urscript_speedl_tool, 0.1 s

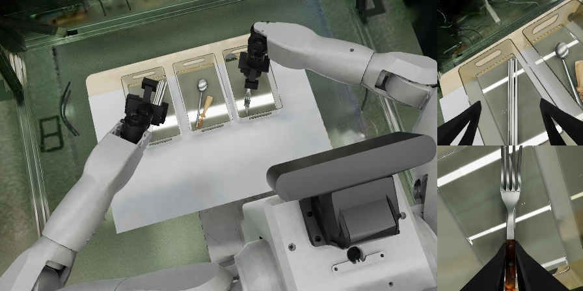R 112 1080 463, -3 98 -20, -99 0 16, 13. L -223 978 336, 2 76 65, 96 17 -23, 79. Camera 1124, 0 98 19, 100 0 0

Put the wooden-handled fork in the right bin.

speedl(in_tool([-0.007, 0.002, 0.022, 0.00, 0.00, 0.00]), a=5) # right
rq_move(255) # right
speedl(in_tool([0.000, 0.000, 0.000, 0.00, 0.00, 0.00]), a=5) # left
rq_move(29) # left
